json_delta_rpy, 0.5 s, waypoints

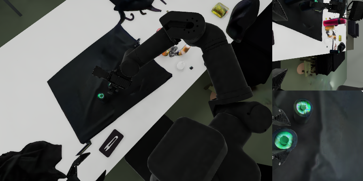R 479 -52 135, 30 13 -94, 40 -92 0, 53. L 221 240 253, 3 -91 -41, -100 -3 0, 100. Camera 195 31 994, 18 -18 -97, -71 -71 0

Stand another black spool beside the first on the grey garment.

{"right": {"position": {"x": -0.7, "y": 0.6, "z": -22.0}, "rotation": {"roll": 0.1, "pitch": 0.0, "yaw": 0.1}, "grip": 0.11}, "left": {"position": {"x": 0.3, "y": 0.1, "z": 0.1}}}
